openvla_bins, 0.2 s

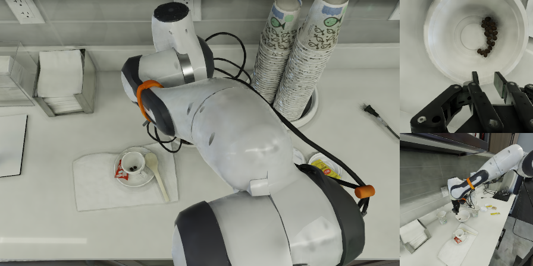R -55 -80 947, 1 46 89, -91 37 -18, 30. Camera 893, -1 -45 -89

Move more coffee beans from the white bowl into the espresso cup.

129 136 128 129 141 153 87
